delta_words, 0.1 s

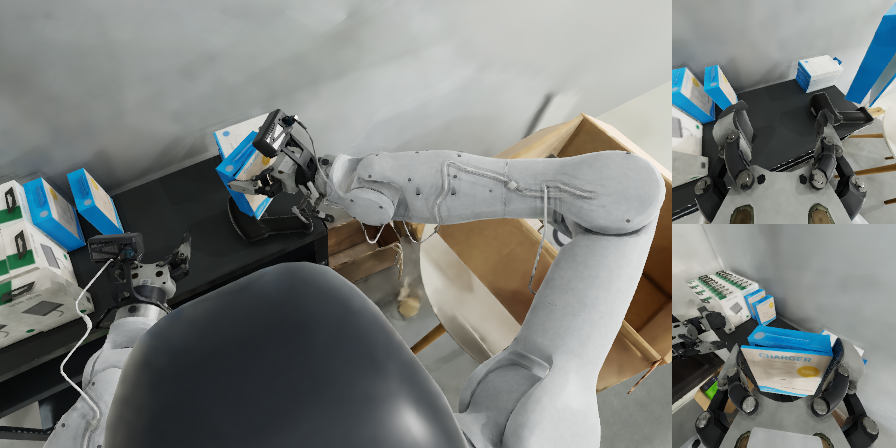R -164 615 454, -93 12 34, 34 2 94, 113. L -313 683 331, -9 21 97, 100 -1 10, 85. Camera 1081, 0 88 47, 100 0 0

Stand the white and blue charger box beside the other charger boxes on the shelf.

R left 65 down 4 near 10 tipaway 1 ccw 11 tipleft 3 close 11 L right 0 open 1
